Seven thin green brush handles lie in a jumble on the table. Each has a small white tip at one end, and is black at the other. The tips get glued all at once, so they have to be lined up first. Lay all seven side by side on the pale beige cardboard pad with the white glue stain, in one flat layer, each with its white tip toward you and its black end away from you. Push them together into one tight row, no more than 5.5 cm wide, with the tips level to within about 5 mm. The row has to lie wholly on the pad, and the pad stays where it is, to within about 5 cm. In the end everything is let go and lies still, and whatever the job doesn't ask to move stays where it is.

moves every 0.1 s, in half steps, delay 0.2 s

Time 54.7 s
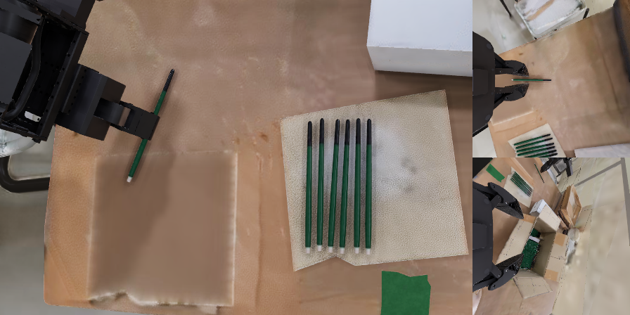C572 R559616268472560575594500535093e521608169 L420669280500600500592500461018e365559246

L500514500
L500530500
L501534496
L501530496
L501520498500498500495
L501512498500498500495
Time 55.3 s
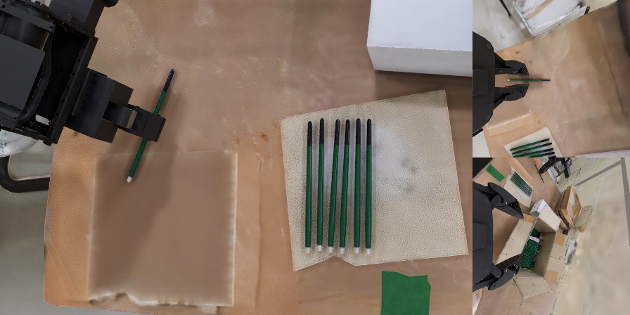C572 R559616268472560575594500535093e521608169 L420673281500600500592500461018e367561245

L501506498498500499483
L498506499500500500485
L494500500499500502491
L494492500
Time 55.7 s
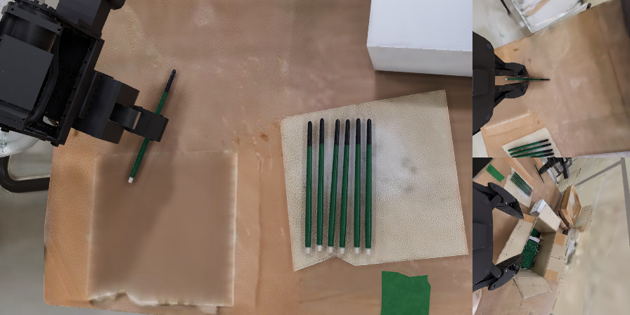C572 R559616268472560575594500535093e521608169 L421675280501600500592499461008e368562245

L494470500
L497448501
L501462503
L502484505
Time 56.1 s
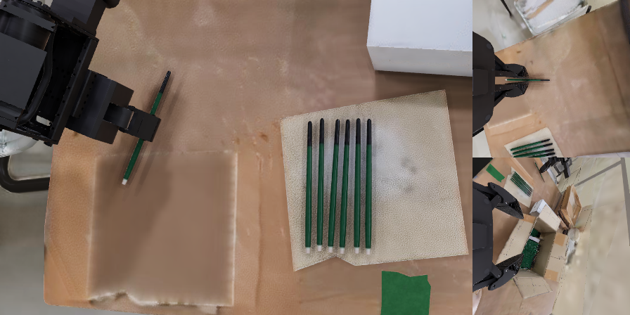C572 R559616268472560575594500535093e521608169 L420671280499600499592500461006e367561245

hold
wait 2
L512496496500496500496
L523492492500492500496
L547492480501486498496
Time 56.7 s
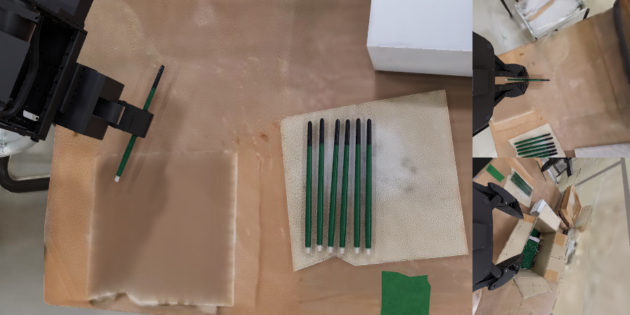C572 R559616268472560575594500535093e521608169 L420668280500600500592500462006e365559246

L566496470501484498496
L553498474499490497496
L553498474498492499496
L560500474500488500496
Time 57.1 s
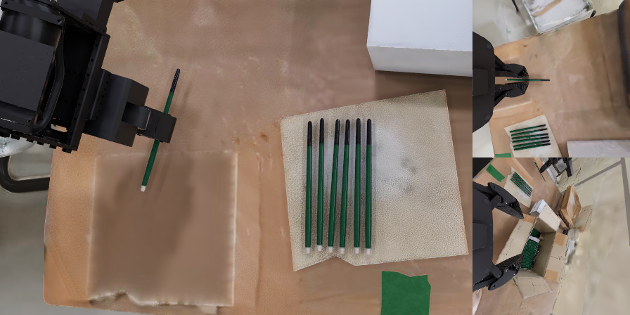C572 R559616268472560575594500535093e521608169 L428667277500600500596500471006e366561245

L577500464499488497496
L574502465499488497496
L575502468500488500496
L574502465498488499496
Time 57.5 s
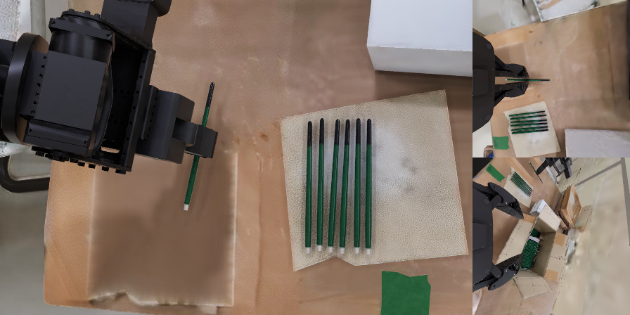C572 R559616268472560575594500535093e521608169 L440666273500600500598501480006e371564245

L575506463499486497496
L572510466499484497496
L554508472498490499496
L535512482498492499496
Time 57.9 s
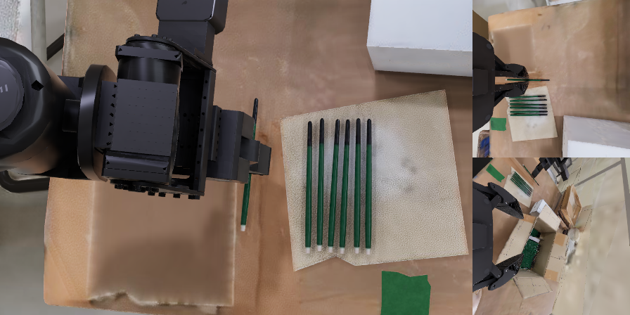C572 R559616268472560575594500535093e521608169 L453667267500600501600500491006e379569245

L526518489500490500496
L522524489
L518526492
L512522498
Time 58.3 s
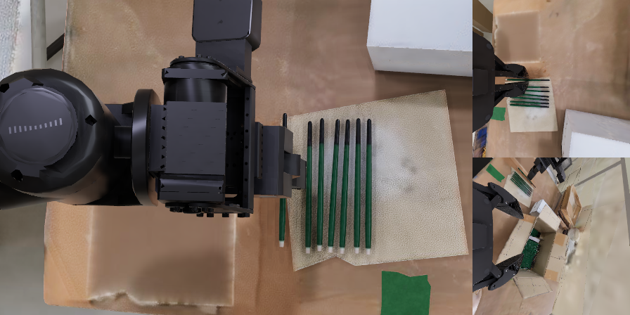C572 R559616268472560575594500535093e521608169 L460670264500600500600500497006e384572244

L512518496
L508510497500500500514
L503504497500502500506
L501494498
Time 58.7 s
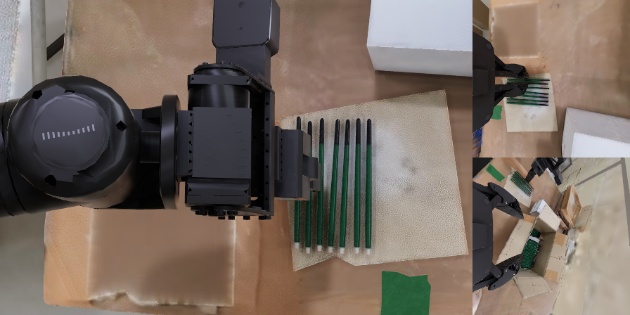C572 R559616268472560575594500535093e521608169 L463673264500600500600500498006e387574243

L501486498
L492466499500500500507
L484448502500498500507
L490462504501498498506
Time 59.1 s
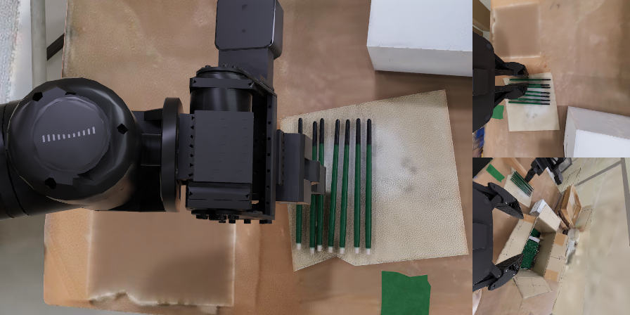C572 R559616268472560575594500535093e521608169 L463672263500600500600500496012e387573243

L499484504
hold
hold
hold
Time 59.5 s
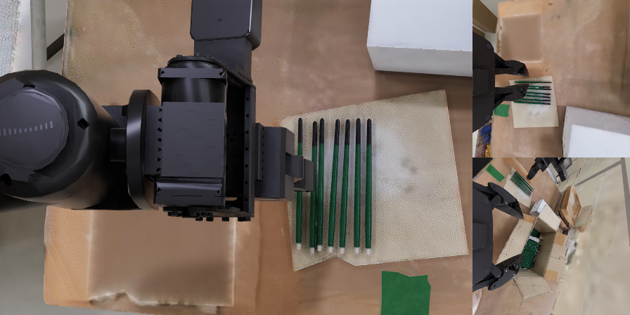C572 R559616268472560575594500535093e521608169 L461666263500600500600500497018e383571244

L515504500500500500531
L530508499500500500531
L541516495500502500540
L540526492500502500540
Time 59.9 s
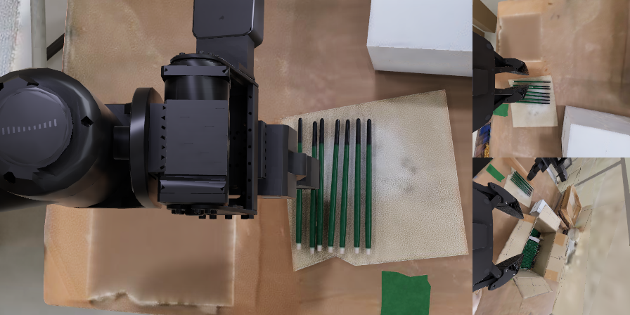C572 R559616268472560575594500535093e521608169 L462666264500600500600500498032e385572244

L535538492500500500540
L535546492499500502528
L520542493499502502515
L507534494500502500505
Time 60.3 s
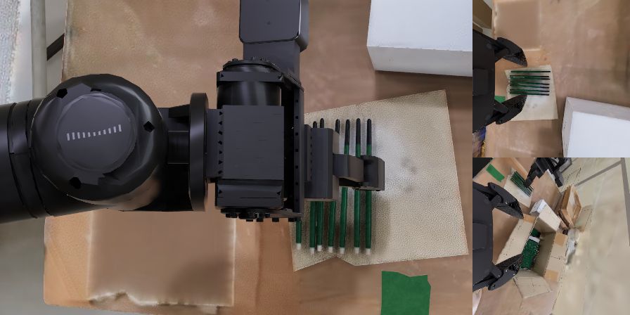C572 R559616268472560575594500535093e521608169 L470671264501600500600499498081e393574243

L496524499
L497518497
L501506496499502502489
L500496496499502502489
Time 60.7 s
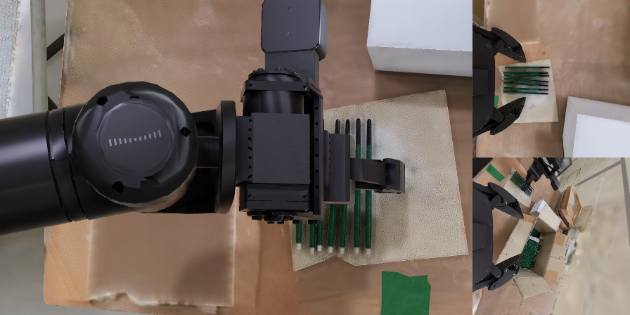C572 R559616268472560575594500535093e521608169 L472677263501600500600499498091e397576241

L501492496500500500480
L501490498500500500485
L497490501500500500480
L499490502500500500486
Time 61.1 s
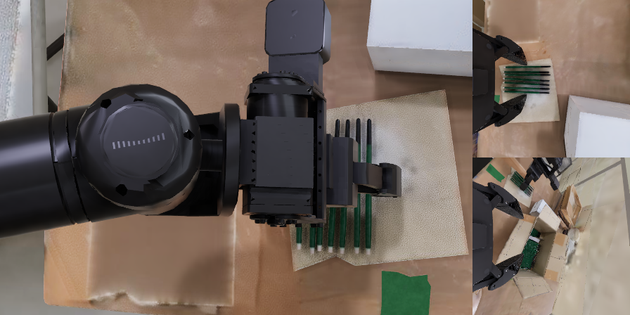C572 R559616268472560575594500535093e521608169 L472676263500600500600500497076e398576241

L499494502500500500480e495508496
L500494500500500500486e498508495
L500498496498500499487
L501498498500500500492
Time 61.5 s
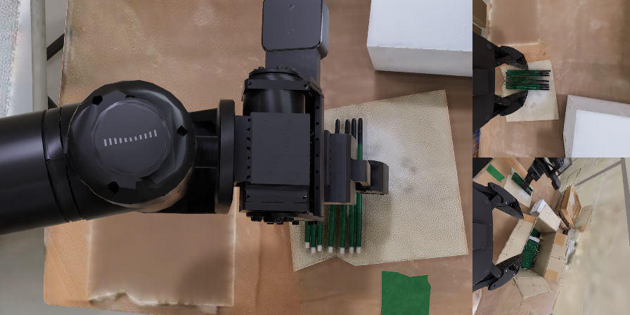C572 R559616268472560575594500535093e521608169 L472675263500600500600500497055e397576241

L500500500500500500495
hold
hold
hold
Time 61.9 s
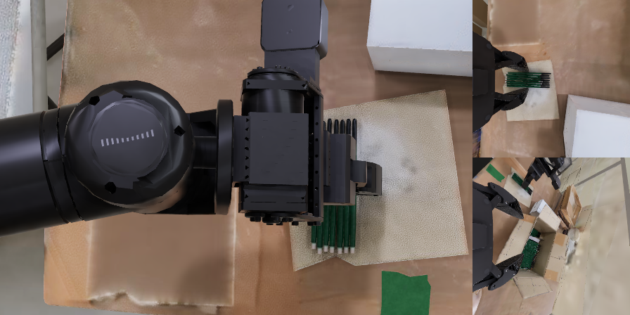C572 R559616268472560575594500535093e521608169 L472674263500600500600500497045e396576241

hold
L498502499500500500510
L498502499500500500510
L500490500500500500517
L501476498500500500512
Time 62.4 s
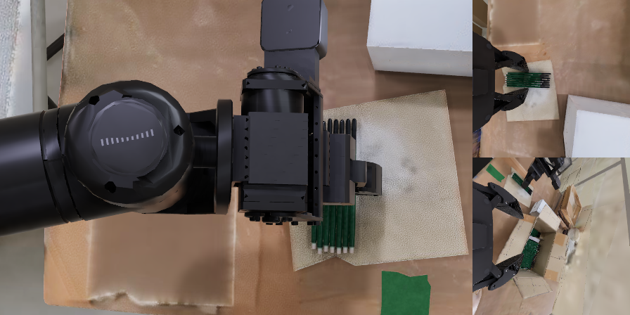C572 R559616268472560575594500535093e521608169 L472674263500600500600500497049e396576241

L502452501500500500518
L501438503500500500513
L502430505500500500519
L501432503501500498514
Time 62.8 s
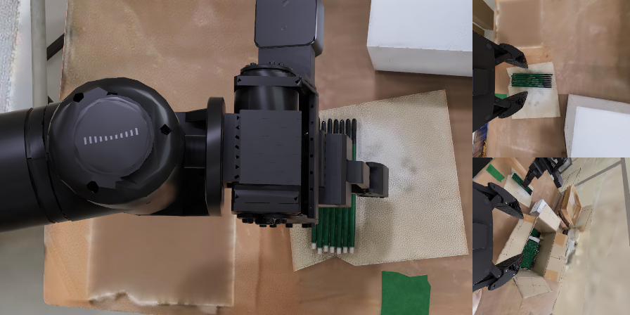C572 R559616268472560575594500535093e521608169 L472670262500600500600500497064e395575242

L503458503503500499509
L501484503e498482510
Le502486507
hold
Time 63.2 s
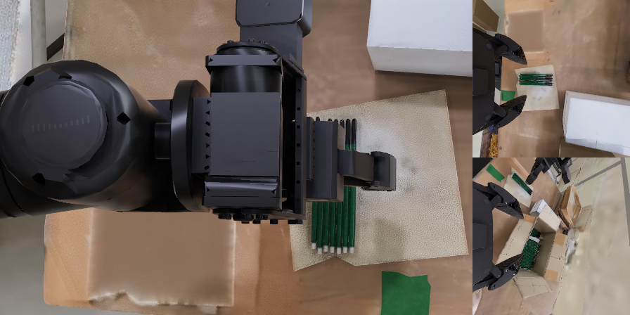C572 R559616268472560575594500535093e521608169 L472659263500600500600500497083e391571244

hold
hold
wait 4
L500500506499500497484
L499500514500500494484
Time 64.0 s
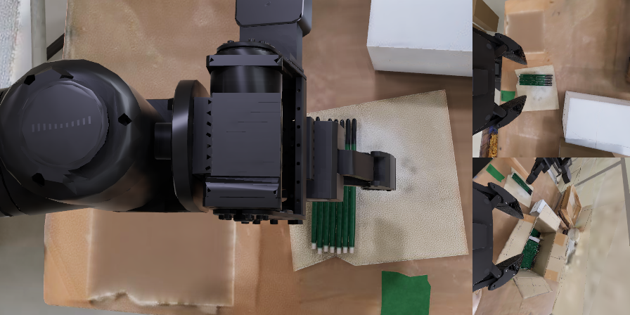C572 R559616268472560575594500535093e521608169 L472658263500600500600500497083e391570245

L490500535502498490470
L486500552503498486477
L483502571505498487469e479482509
L480506576504498489478e488482508
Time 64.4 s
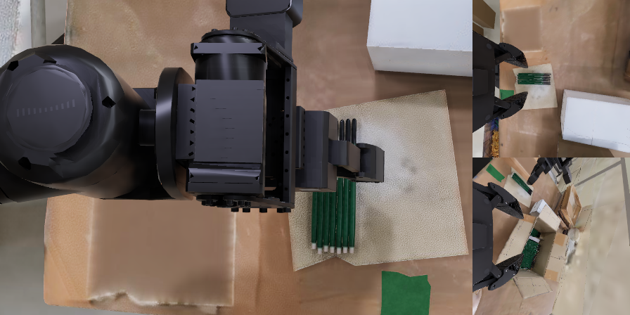C572 R559616268472560575594500535093e521608169 L472659266506600500600494496061e390569245

L480524572504498489469
L479540563503496488478
L481556542501498492469
L485568526502498494478
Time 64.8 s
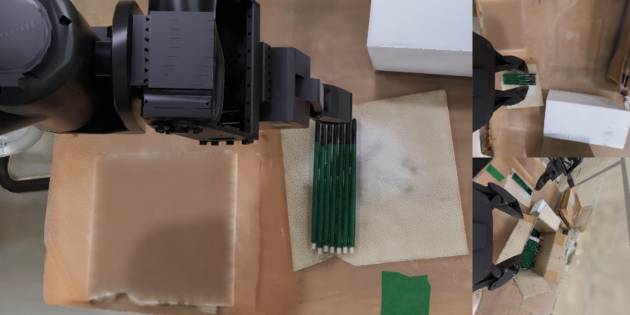C572 R559616268472560575594500535093e521608169 L470661280516599503599484496027e388567246

L494556504501500498487
L493538495
L498520495
L498514495
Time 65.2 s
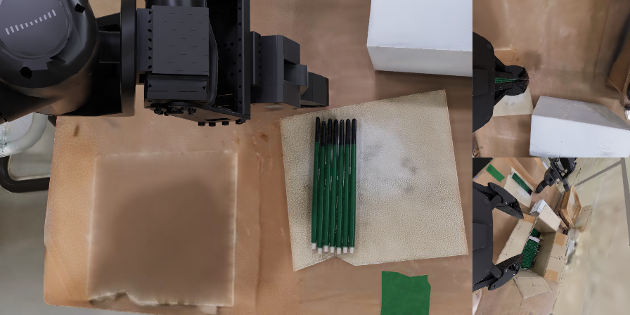C572 R559616268472560575594500535093e521608169 L468671284520598505598480497000e390570245

L497508492
L498504488
L496504488
L494504489
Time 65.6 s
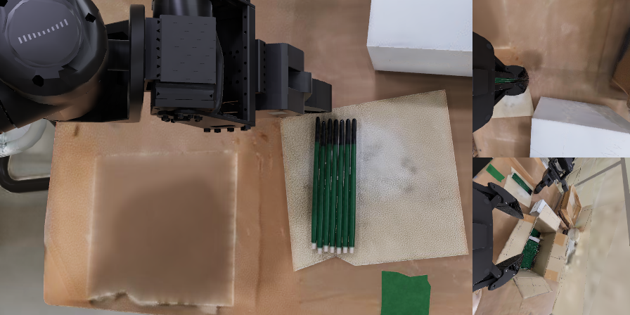C572 R559616268472560575594500535093e521608169 L469673283520598505598480497000e390571244

L493504495
L494502498
L496500505
L494496509
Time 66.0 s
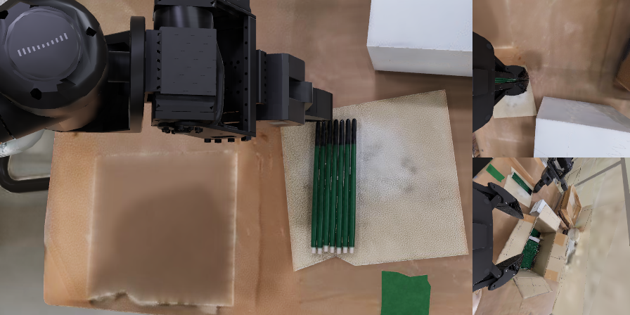C572 R559616268472560575594500535093e521608169 L469673281520598505598480497000e389571244

L496480511e492502499
L499464508e486496503
L502464501499498504521
L500468494498498510521
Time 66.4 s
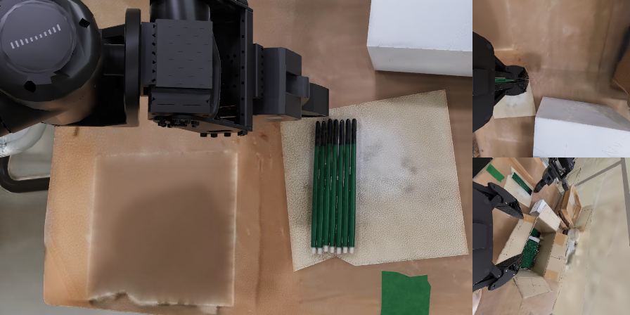C572 R559616268472560575594500535093e521608169 L468671282519598505598481496000e389571244

L507470481497500512539
L513470468497502512528
L514472454497502512539
L515474452498500510528
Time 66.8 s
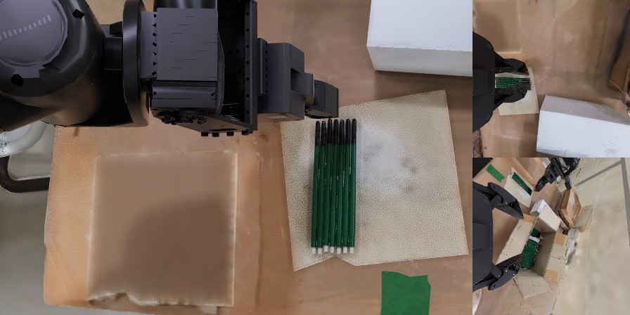C572 R559616268472560575594500535093e521608169 L468665280512599503599488498029e389570245

L513482462497500507518
L511488466498502506528
L507490471499500504523
L508492469499500504517
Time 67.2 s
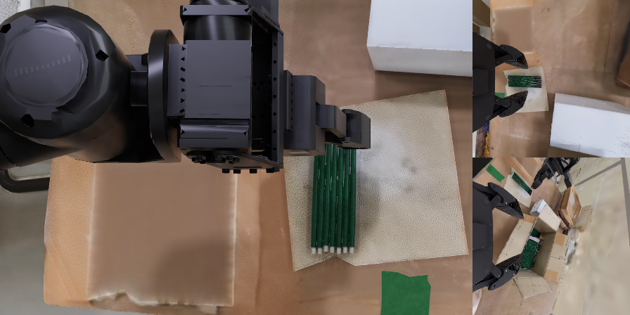C572 R559616268472560575594500535093e521608169 L470661272504600502600496498063e391569245

L505494476499500504507
L506496481
L503496482e502486507
L502496484499500502500e503484508
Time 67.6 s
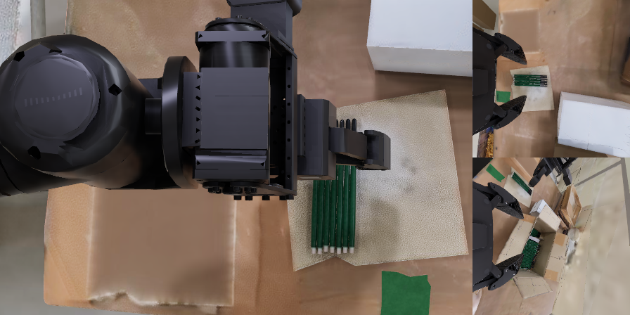C572 R559616268472560575594500535093e521608169 L471659267502600501600498497083e391570245

L497496490
L501498487499502504500
L500498489
hold
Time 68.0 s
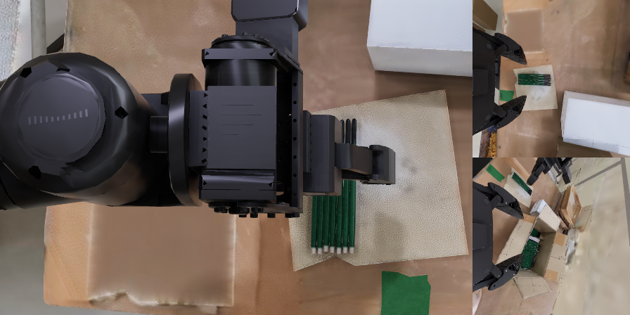C572 R559616268472560575594500535093e521608169 L472658264501600500600499497083e391568246

Le500490504
Le500490504
hold
hold
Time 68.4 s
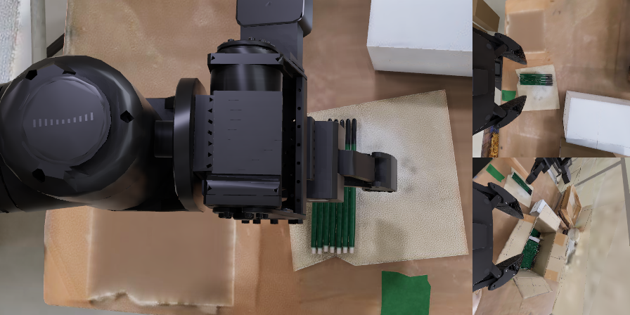C572 R559616268472560575594500535093e521608169 L472658262500600499600500497083e392568246

hold
hold
hold
hold
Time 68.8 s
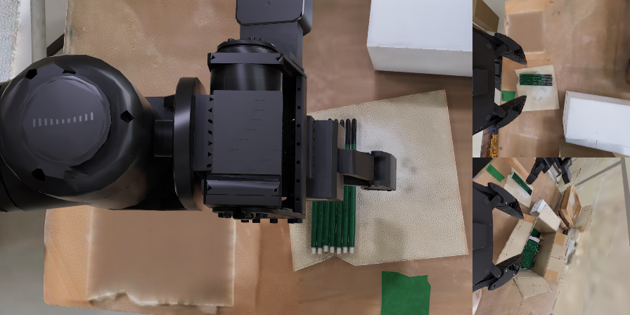C572 R559616268472560575594500535093e521608169 L472658263500600500600500497083e392567246

hold
hold
hold
hold
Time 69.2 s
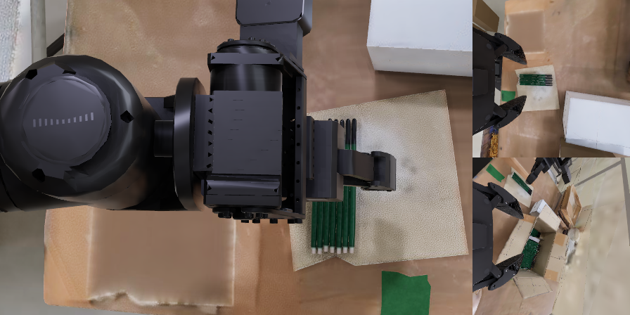C572 R559616268472560575594500535093e521608169 L472658263500600500600500497083e392567246

hold
hold
hold
hold
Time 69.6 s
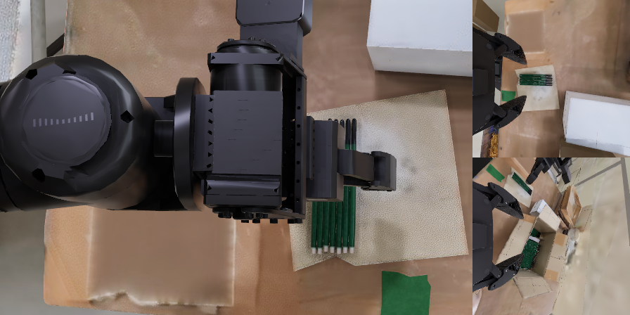C572 R559616268472560575594500535093e521608169 L472658263500600500600500497083e392567246

done
